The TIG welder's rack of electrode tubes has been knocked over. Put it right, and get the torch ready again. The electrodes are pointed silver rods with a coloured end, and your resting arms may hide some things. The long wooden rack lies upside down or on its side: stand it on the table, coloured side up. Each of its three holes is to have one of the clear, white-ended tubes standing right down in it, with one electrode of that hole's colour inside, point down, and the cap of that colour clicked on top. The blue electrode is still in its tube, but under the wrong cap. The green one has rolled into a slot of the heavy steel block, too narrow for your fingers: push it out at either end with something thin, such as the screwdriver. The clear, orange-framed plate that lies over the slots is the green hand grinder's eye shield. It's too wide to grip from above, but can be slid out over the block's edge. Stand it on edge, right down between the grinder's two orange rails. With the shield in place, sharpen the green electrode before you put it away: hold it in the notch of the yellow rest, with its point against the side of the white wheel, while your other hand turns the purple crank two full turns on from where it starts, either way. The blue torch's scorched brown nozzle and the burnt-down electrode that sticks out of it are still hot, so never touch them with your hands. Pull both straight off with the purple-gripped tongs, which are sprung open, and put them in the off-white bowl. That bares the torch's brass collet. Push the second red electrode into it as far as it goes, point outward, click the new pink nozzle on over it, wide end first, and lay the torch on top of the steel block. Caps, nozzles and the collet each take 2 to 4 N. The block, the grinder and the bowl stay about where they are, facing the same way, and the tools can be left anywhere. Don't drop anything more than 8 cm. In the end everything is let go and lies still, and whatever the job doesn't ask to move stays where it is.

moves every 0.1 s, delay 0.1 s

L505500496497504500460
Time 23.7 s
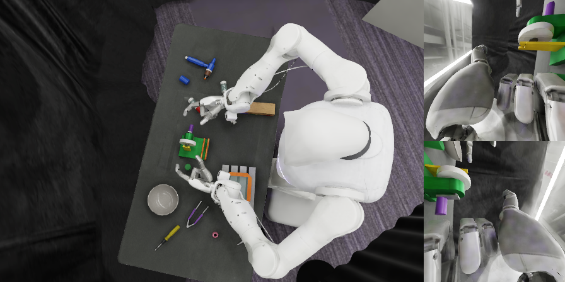C578 R481815341444498417569443455095e577769407 L474821297461488591424560475095e550778204

L510501491494507501460
L516501482490512502460
L523501477486517502460e516479472
L527501471483520503466e520476470
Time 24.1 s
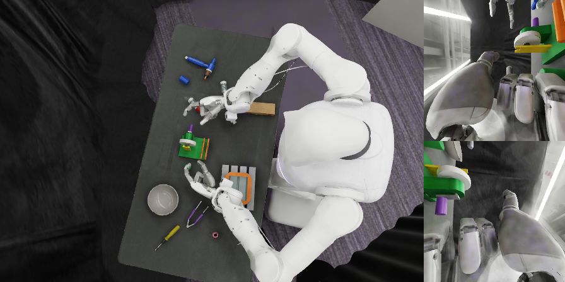C578 R481815341444498417569443455095e577769407 L480822293476499597419556480026e552772198

L531502468482522504486
L531501467481523504500
L532501468480523503500
L532501468481523503500
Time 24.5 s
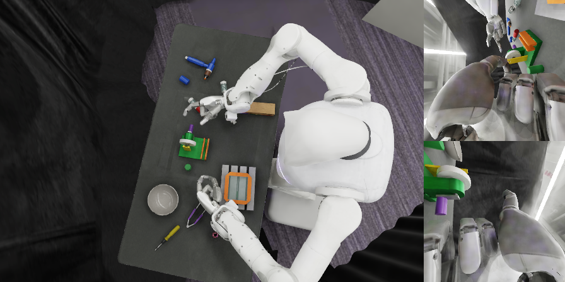C578 R481815341444498417569443455095e577769407 L493822282506523597413548494000e559762188

L531501468481523504500
L531501468481523504500
L532501468481523503500
L531501470481522503500
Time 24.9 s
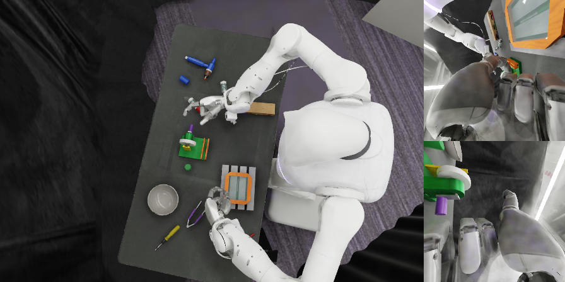C578 R481815341444498417569443455095e577769407 L508823269537551578411544513000e568754181

L529501471482521504500
L525501475485518503500
L522501479488516502500
L516505485491512502500
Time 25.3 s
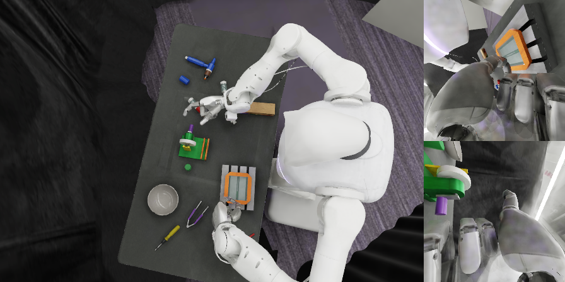C578 R481815341444498417569443455095e577769407 L523824256556571543417547531000e574751178

L510508490494508502500
L506510495497504500500
L502512499
L500507501
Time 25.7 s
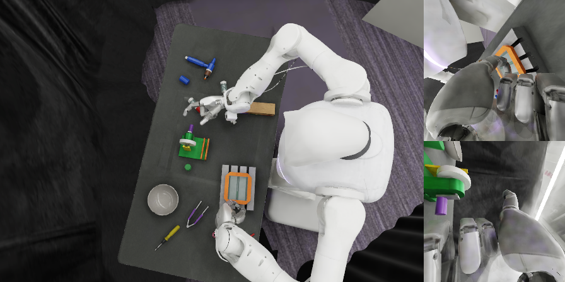C578 R481815341444498417569443455095e577769407 L527828252558575531420548535000e575751178

hold
hold
hold
L501508500
L502517501
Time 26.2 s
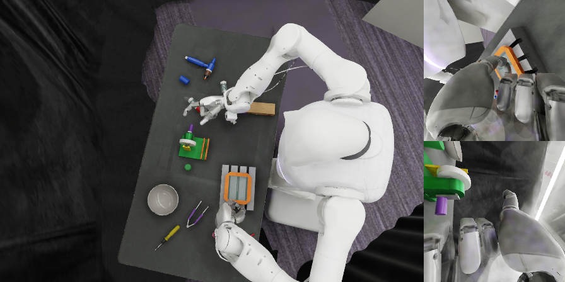C578 R481815341444498417569443455095e577769407 L527830252559575531420548535000e574751179

L502518502
L502517502
L502511506
L501507509
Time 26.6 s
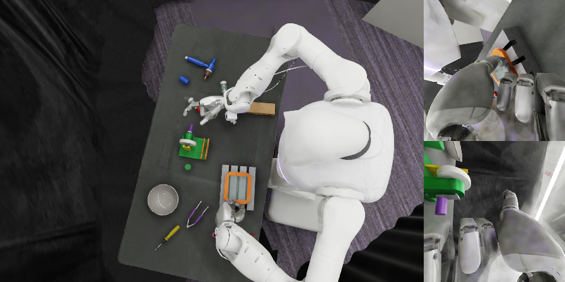C578 R481815341444498417569443455095e577769407 L527836253558575532420548535000e571752180

L500500500500500500500
L500500500
hold
hold
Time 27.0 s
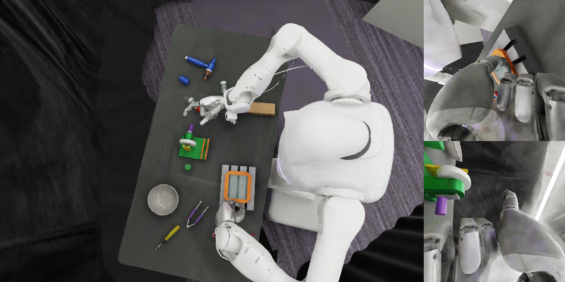C578 R481815341444498417569443455095e577769407 L527835253558575532420548536000e572752179

hold
L501500497501500504500
L503500495503500508500
L504501492504500509500
L505501491505500510500
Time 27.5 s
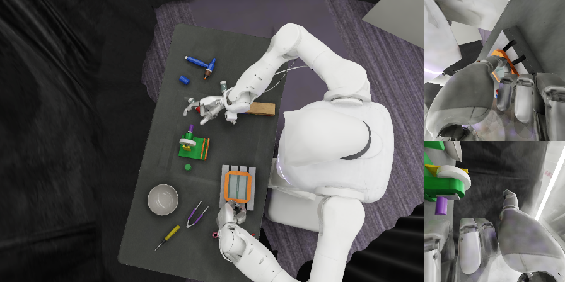C578 R481815341444498417569443455095e577769407 L528835252552578534416540537000e576752178

L505501491505500510500
L504501492504499510500
L503507496502499506500
L502513499
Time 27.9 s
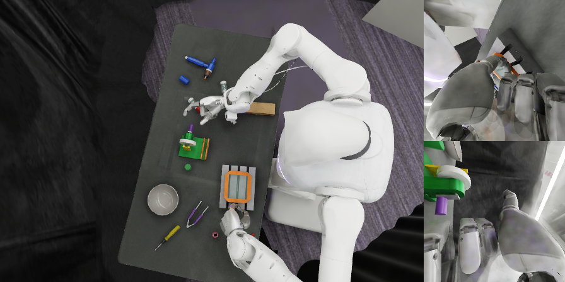C578 R481815341444498417569443455095e577769407 L529835249540583540411525539000e583751176

L501510505
L501507508
L501504511
L501501514
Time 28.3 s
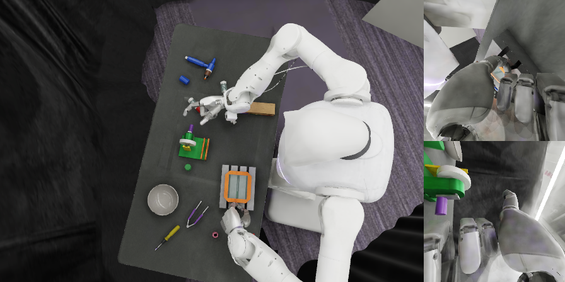C578 R481815341444498417569443455095e577769407 L530839251540583540411524539000e580751177

L502500515
L502500515
L501500515
L501500515
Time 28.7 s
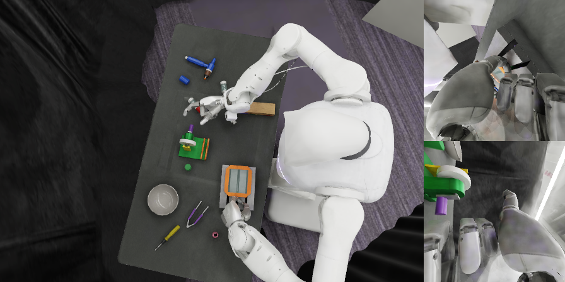C578 R481815341444498417569443455095e577769407 L530839257540583540411524539000e577752177

L501500513
L501500512
L501500507
hold
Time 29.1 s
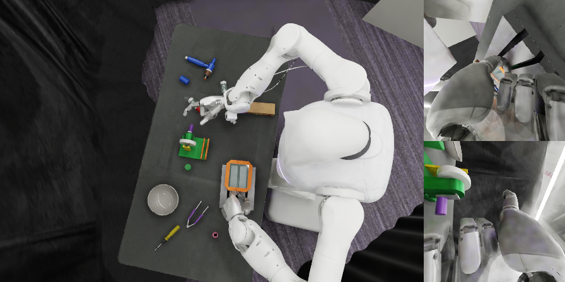C578 R481815341444498417569443455095e577769407 L531839263540583540411524539000e574753179

hold
hold
R507503497499498496460 L499493496
R513506493497496493460 L499487493
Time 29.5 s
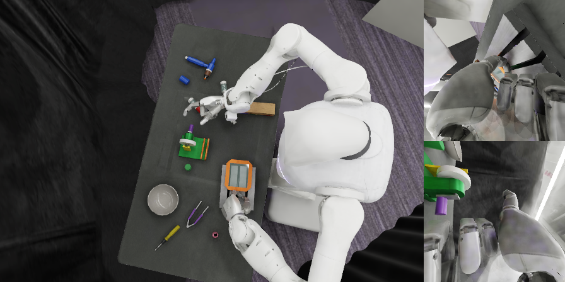C578 R482816340445498417568442456082e577768408 L531839263540583540411524539000e575753178

R523510488495494488460 L499481494
R532514484494492483475e514498509 L500476496
R539518481493490479493e515497509 L499480497
R544521477492488476500 L499487498
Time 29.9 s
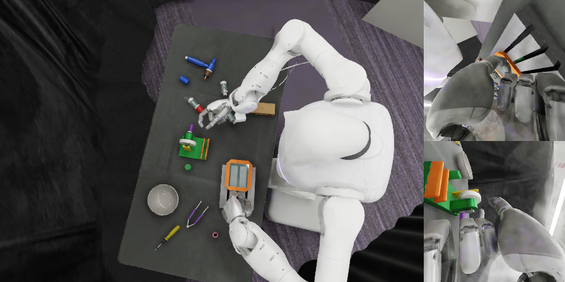C578 R491820335452502412560428466026e581767410 L531831261540583540411524539000e580751177

R545520476491487475500 L500494499
R545520477491487476500
R544519478491488477500
R543519478492489477500
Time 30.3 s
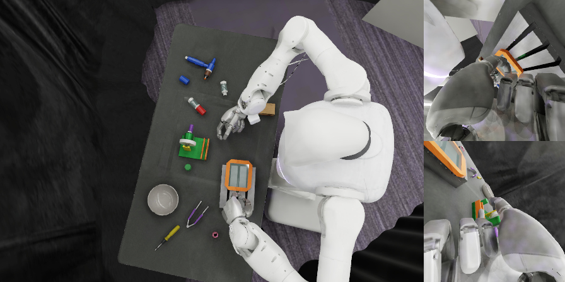C578 R512830324474503403529405489026e584765412 L530828261540583540411524539000e581750176

R536516480493490480500
R530513481494491484500
R520509481496495489500
R511505480498497494500
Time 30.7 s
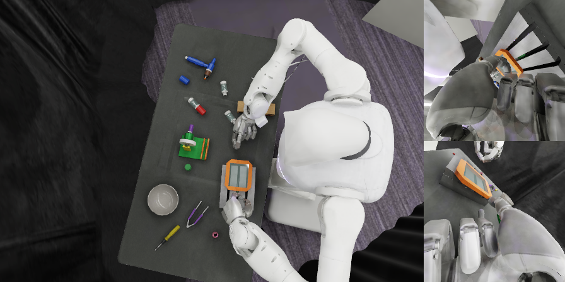C578 R527837315488499401502400501026e583767411 L530828261540583540411524539000e581750176

R504503484499498497500
R500501488
R499500493
hold
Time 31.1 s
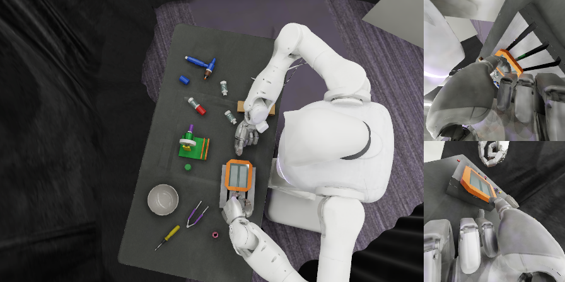C578 R528838309490498400498400502026e580769409 L530828261540583540411524539000e581750176

hold
hold
R499500494
R498500487
R498500482
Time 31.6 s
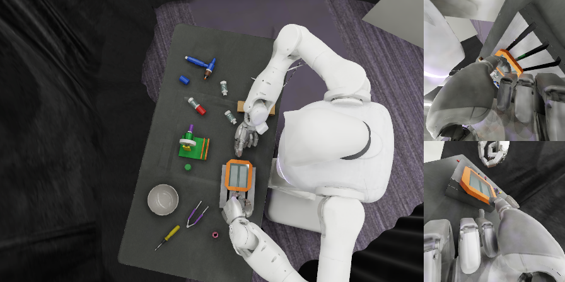C578 R528838307490498400498400502026e579770407 L530828261540583540411524539000e581750176

R498500479
R498500483
R499500489
R500500495
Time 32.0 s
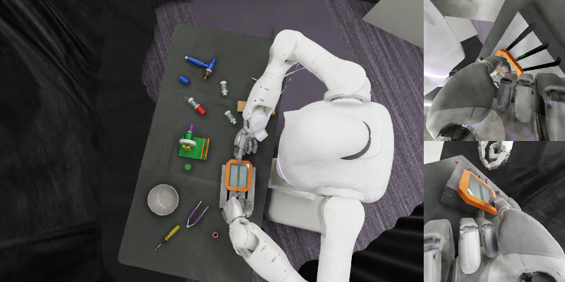C578 R527838299490498400498400502026e576773404 L530828261540583540411524539000e581750176

hold
hold
hold
R500500500500500501473
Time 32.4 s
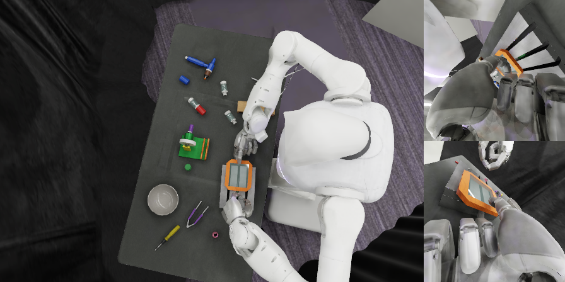C578 R527838298490498400498400502026e575773403 L530828261540583540411524539000e581750176

R500500500500500501473
R500500500500500500494
R500500500500500500494
R500500500500500500494
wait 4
L493501504503499501500
L486502509505498501500
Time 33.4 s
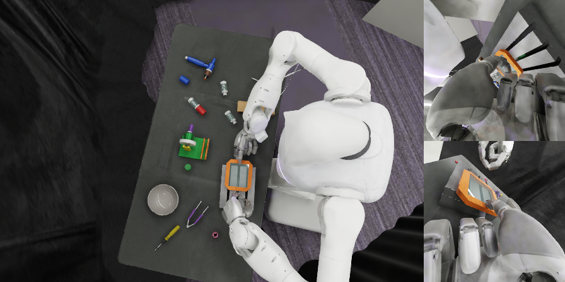C578 R527838299490498401499400502009e575773403 L530828261539582541411523539000e580751177

L476503517508496501500
L466504522512494502500
L459505527515493502500
L454506530516492502500
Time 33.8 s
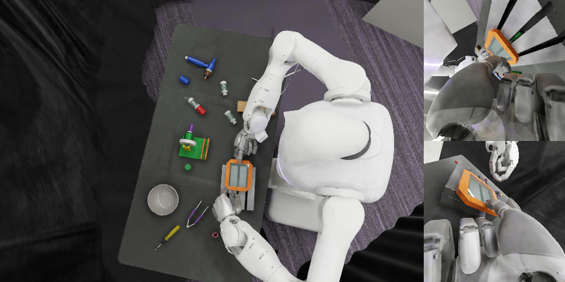C578 R527838299490498401499400502009e575773404 L516829268533576556407515534000e570753180

R500492502 L453506532516491503500
R501484505 L453506532516491503500
R498473509502499502494 L459506529515493502500
R497464511504497503494 L464505526513494502500
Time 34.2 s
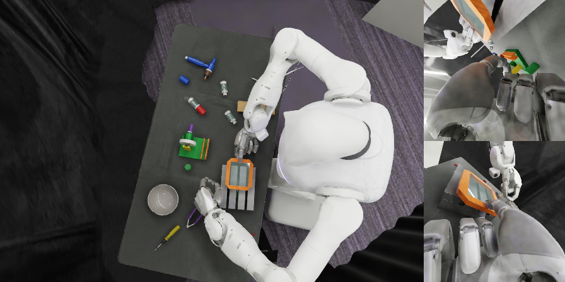C578 R527833300491498400499400502009e576770406 L495831280521561576403504523000e555761190

R490455510510491508494 L470504521510495501500
R483449509516486513494 L477504518509496501500
R480451508519485515494 L484503513506497501500
R479456507520484515494 L490502509504498501500
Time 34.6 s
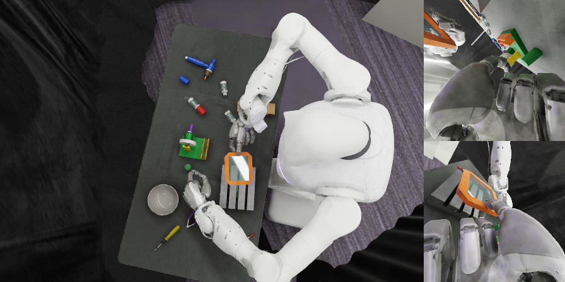C578 R524816303503513401511401488009e575758410 L483833288513550586401500516000e548768200

R479469506519483515494 L495500504
R480481506519483515494e479456485 L500500502
R481491506520484515494e478455480 Le505507499
R479497506520483516494 Le505508498
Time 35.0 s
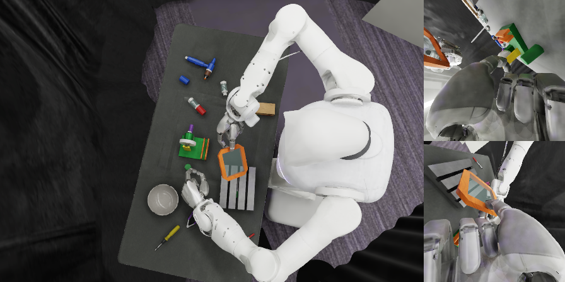C578 R514802306522548415542417464009e567738405 L480833290511547587401498514000e547771202

R480500506519483515494 L501502499
R481500506519483515494e485466474
R481499506520483515494e486463470
R480498505520483515494
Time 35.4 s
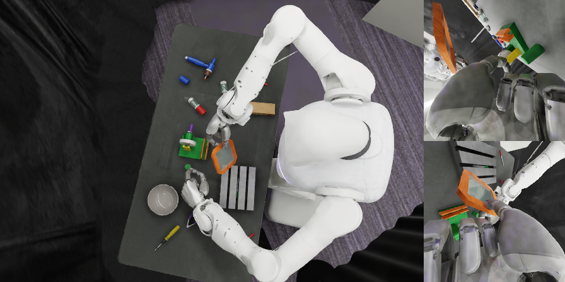C578 R506802308526576441570443457009e560725395 L480833290511547588401498514000e548772202

R480500505520483515494
R481500506520484515494e493470466
R482500506518484514494e495468463
R482499505517484514494 Le504506499
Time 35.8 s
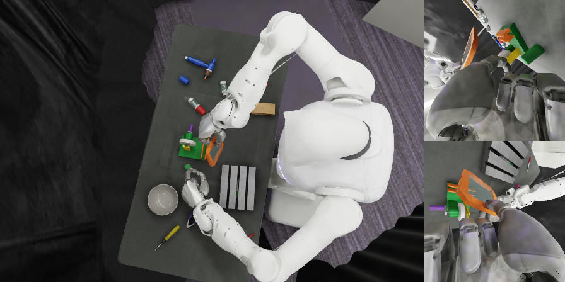C578 R498803311518595473590473465009e556713382 L480833290511547588401498514000e548772202

R485500504515488511494 Le505507499
R488501504513490509494e499483470
R491508503509492507494e498486470
R494513501505495505494
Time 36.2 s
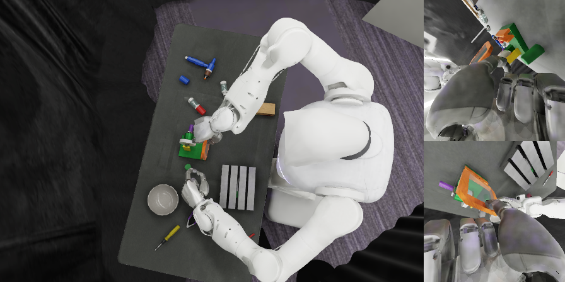C578 R493804313505600496598494479009e555706370 L480833290512547588401498514000e550774201

R498513501503498502494
R499512500
R499506500e499499490
Re501495492
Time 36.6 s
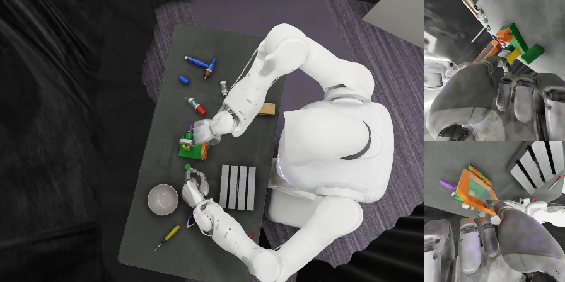C578 R492809313502600499598498482009e553707365 L480833290511547588401498514000e550774201

hold
hold
hold
R499504500
R498508500499499500494
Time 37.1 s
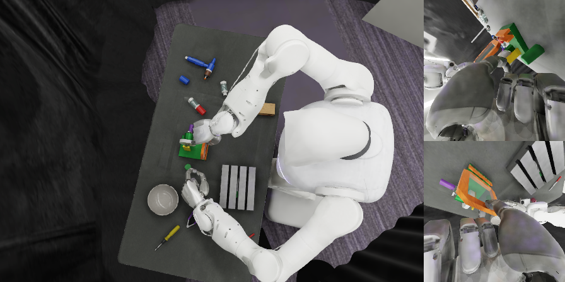C578 R491810313502600499598498482009e553706364 L480833290511547588401498514000e550774201

R499509500
R499507500
R499506500e498501493
R500505500e499500493
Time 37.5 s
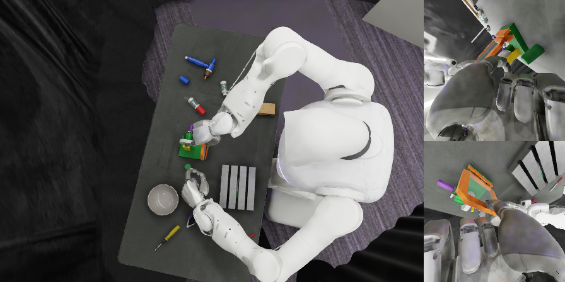C578 R491813313502600499598498483009e552708363 L480833290511547588401498514000e550774201

R500507500
R499510500
R500510500
R500508500
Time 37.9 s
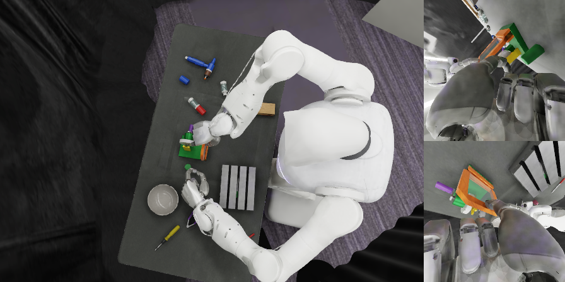C578 R491816313502600499598498483009e551709361 L480833290511547588401498514000e550774201

R500506500
R500504500
R499502500
hold
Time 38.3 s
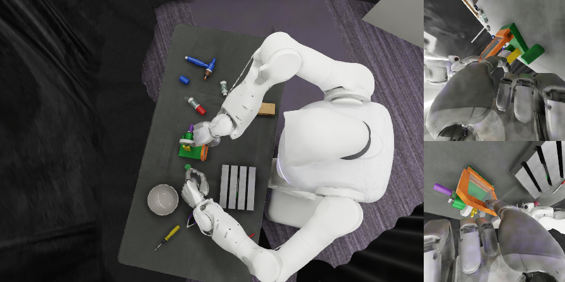C578 R491818313502600499598498483009e550711361 L480833290511547588401498514000e550774201

hold
hold
R501501500500499500524
R501500500500499500524
R500500500500500500514
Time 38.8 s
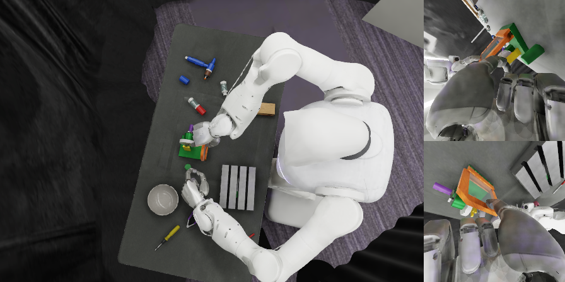C578 R491819313502600499599498483012e550711361 L480833290511547588401498514000e550774201

hold
hold
hold
hold
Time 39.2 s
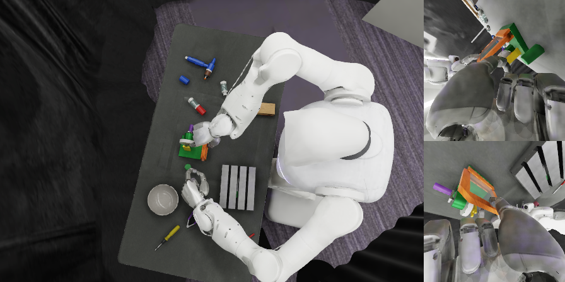C578 R491819313502600499599498484027e550711361 L480833290511547588401498514000e550774201

hold
hold
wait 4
R500492501500500500539
R500484501500500500539
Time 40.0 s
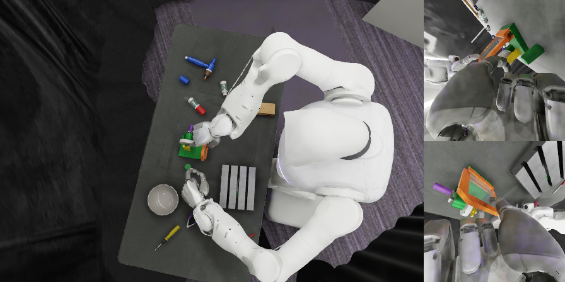C578 R491818313502600499599498484037e550710361 L480833290511547588401498514000e550774201

R502478502500498500518
R505475504500496500500
R513482512500489500500
R521491520500482500500
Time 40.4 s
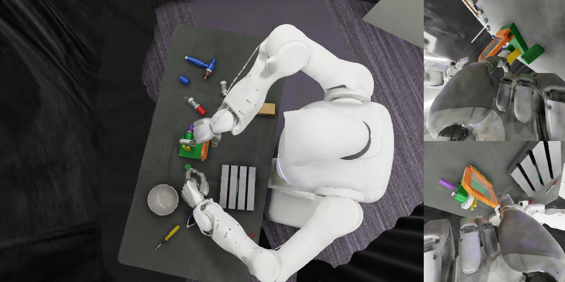C578 R493809315502600499599498490065e555704365 L480833290511547588401498514000e550774201

R528496528500477500500
R533499531500473500500
R534500532500472500500
R534499532500471500500
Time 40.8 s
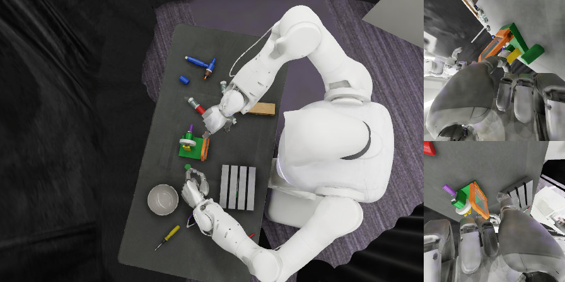C578 R506808328502600500596498527065e563698375 L480833290511547588401498514000e550774201

R534499533500471500500
R534500533500472500500
R535503532500472500500
R535506532500471500500e514505523
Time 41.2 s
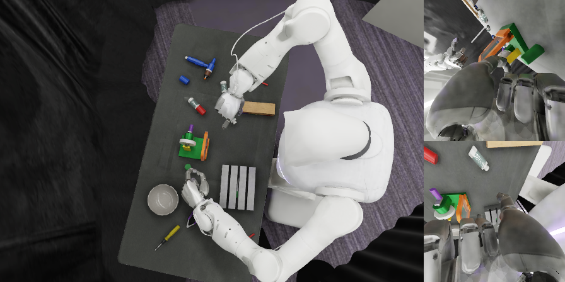C578 R522808343502600501574498567065e570696384 L480833290511547588401498514000e550774201

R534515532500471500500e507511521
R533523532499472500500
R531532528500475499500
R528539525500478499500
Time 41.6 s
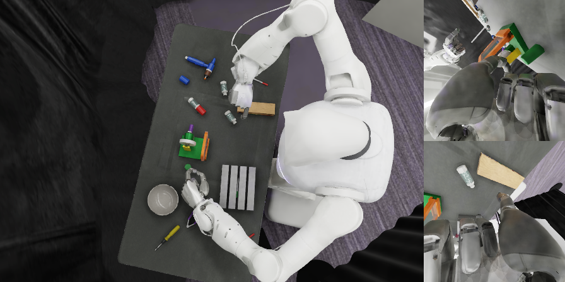C578 R537816358501600502538498592065e572701392 L480833290511547588401498514000e550774201

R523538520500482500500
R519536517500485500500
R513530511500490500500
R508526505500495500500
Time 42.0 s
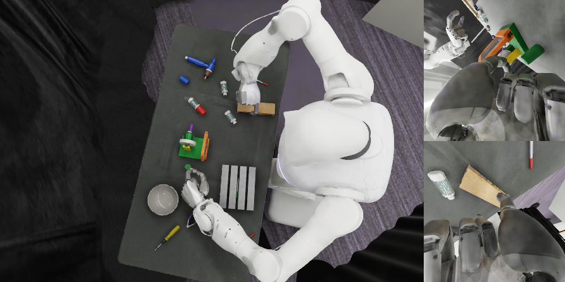C578 R546832367500600502513498599065e566712395 L480833290511547588401498514000e550774201

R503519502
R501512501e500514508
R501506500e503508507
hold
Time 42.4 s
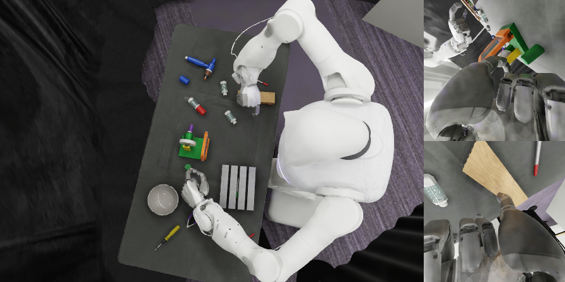C578 R547839368500600502510498600065e564719397 L480833290511547588401498514000e550774201

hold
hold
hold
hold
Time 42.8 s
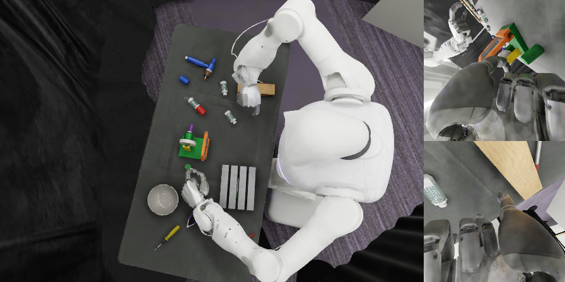C578 R547839368500600502510498599065e564719397 L480833290511547588401498514000e550774201

R500500507
R500500513
R500499523
R500499530
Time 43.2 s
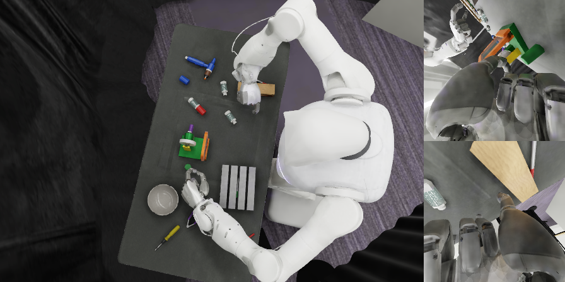C578 R547840372500600502510498600065e565719399 L480833290511547588401498514000e550774201

R501499532
R501499533500500499500
R500499527
R500500521
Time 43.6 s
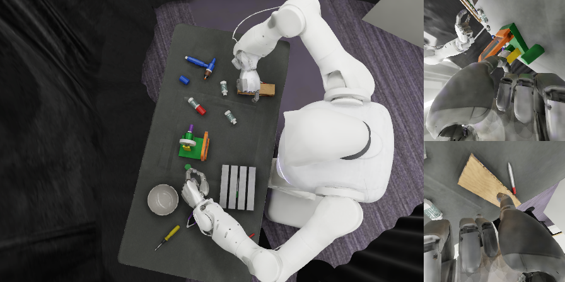C578 R547839386501600502510498600065e568720402 L480833290511547588401498514000e550774201

R500500515
R501500510
R500500505
hold
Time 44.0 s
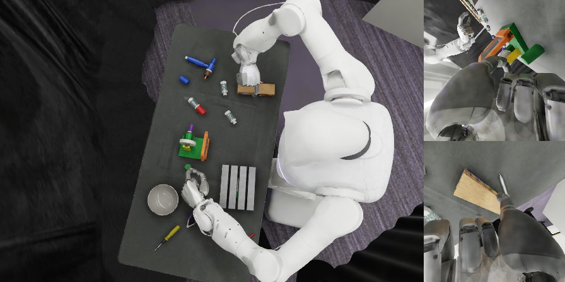C578 R547839392501600502510498600065e569721403 L480833290511547588401498514000e550774201

hold
hold
R502506500500499500500
R503513501
R502518501
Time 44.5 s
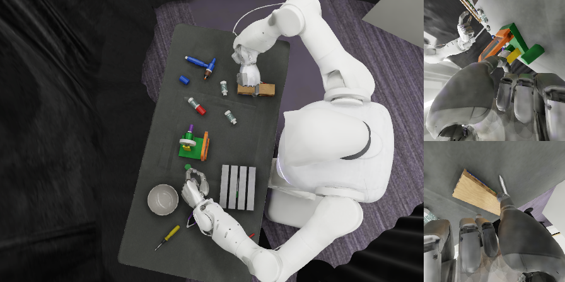C578 R547841392501600502509498600065e568723403 L480833290511547588401498514000e550774201

R502520501500499499500
R502516501
R501511500
R500505500
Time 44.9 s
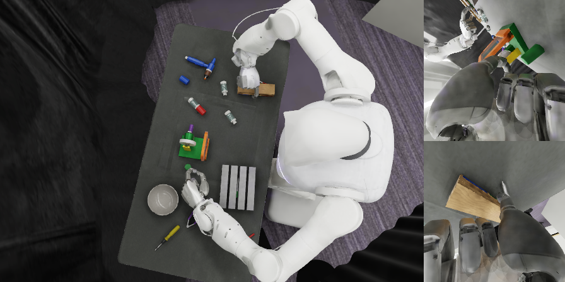C578 R548848392502600502508498600065e567729404 L480833290511547588401498514000e550774201

hold
hold
hold
R500500500500500500460
